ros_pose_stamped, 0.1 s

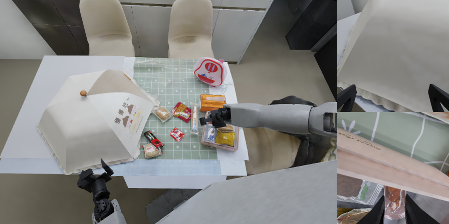R 360 -414 29, 19 -8 -98, 91 -35 21, 23. L 449 260 170, 94 2 -34, 2 -100 0, 89. Base. Head -32 64. Camera 181 20 964, 37 -23 -90, -53 -85 0
right_pose: {position: {x: 0.3602, y: -0.4144, z: 0.0292}, orientation: {x: 0.819, y: 0.564, z: 0.058, w: 0.086}}
right_gripper: {position: 0.0235}
left_pose: {position: {x: 0.4490, y: 0.2599, z: 0.1699}, orientation: {x: -0.820, y: -0.009, z: -0.572, w: 0.008}}
left_gripper: {position: 0.0889}
base: {forward: 0.0000, left: 0.0000, turn_left: 0.000}
head: {pan: -0.553, tilt: 1.122}

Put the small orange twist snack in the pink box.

right_gripper: {position: 0.0389}
base: {forward: -0.0001, left: 0.0000, turn_left: 0.000}
head: {pan: -0.551, tilt: 1.123}
